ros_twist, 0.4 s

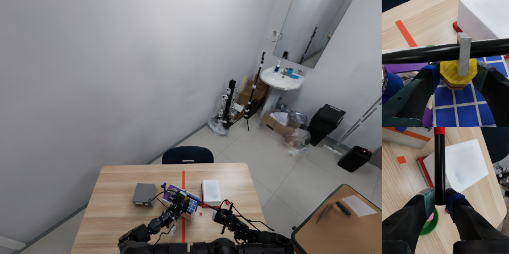R 244 -208 195, 68 37 -64, 74 -37 57, 11. L 340 -20 157, 71 -50 -49, -58 -82 -1, 34. Camera -86 -20 1222, 70 -3 -71, -3 -100 2

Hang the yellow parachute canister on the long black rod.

right_twist: {linear: {x: 0.058, y: 0.111, z: 0.002}, angular: {x: 0.03, y: 0.07, z: -0.02}}
right_gripper: {position: 0.000}
left_twist: {linear: {x: -0.001, y: 0.000, z: -0.002}, angular: {x: -0.01, y: 0.00, z: 0.00}}
left_gripper: {position: 0.000}
